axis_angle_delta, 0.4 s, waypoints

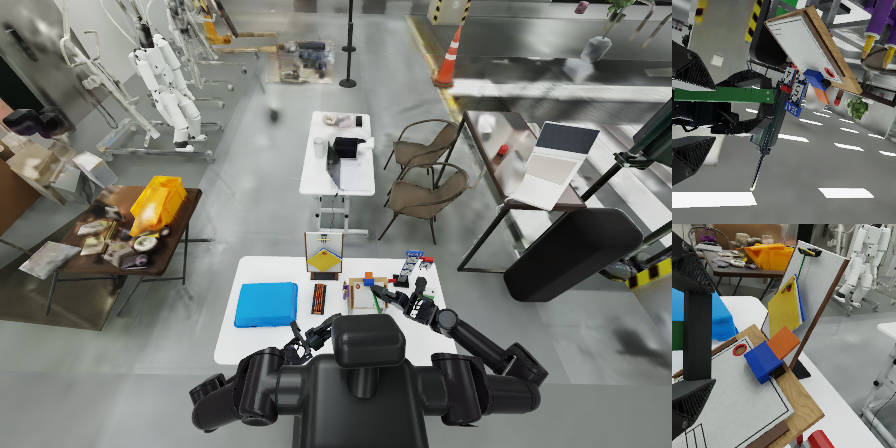R 429 -128 282, 53 68 -51, -10 -54 -83, 76. L 299 27 287, 55 -82 16, 18 31 93, 43. Camera -81 67 1420, 62 -1 -79, 1 -100 2

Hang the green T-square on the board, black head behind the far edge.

right position: -2.4 6.0 0.4; rotation: 0.92 0.34 0.20 9.5; gripper: 6.3
left position: 1.2 -1.8 0.8; rotation: -0.81 -0.58 0.04 0.7; gripper: 4.4
